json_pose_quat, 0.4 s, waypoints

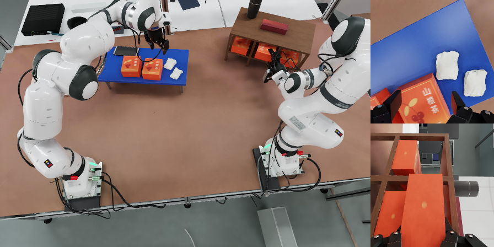R 542 -578 177, 99 15 1, -2 3 100, 50. L 568 66 255, 3 -2 -100, -59 -81 0, 76. Camera -320 -10 1136, 43 -3 -90, -10 -99 -2
{"right": {"position": [0.542, -0.578, 0.177], "rotation": [0.472, 0.449, 0.540, 0.533], "gripper": 0.050}, "left": {"position": [0.568, 0.066, 0.255], "rotation": [0.004, 0.950, -0.312, 0.019], "gripper": 0.076}}

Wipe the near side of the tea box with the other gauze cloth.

{"right": {"position": [0.551, -0.587, 0.172], "rotation": [0.458, 0.450, 0.547, 0.537], "gripper": 0.011}, "left": {"position": [0.568, 0.065, 0.255]}}
